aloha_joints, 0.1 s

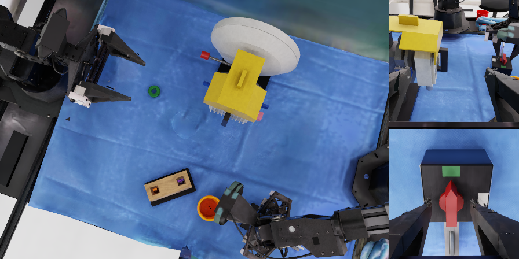R joints 29 12 24 2 56 41, -188 -159 64, 0 1 -100, 98 -20 0, 35. L joints -1 -59 70 -1 -6 -1, -5 188 283, -1 -99 -10, -100 1 1, 69. Camera -185 8 911, 19 6 -98, 31 -95 0
[-0.014, -1.035, 1.227, -0.013, -0.109, -0.013, 1.00, 0.515, 0.203, 0.416, 0.031, 0.972, 0.714, 0.50]

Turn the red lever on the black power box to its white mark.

[-0.014, -1.035, 1.227, -0.012, -0.109, -0.013, 1.00, 0.515, 0.203, 0.417, 0.031, 0.972, 0.714, 0.00]
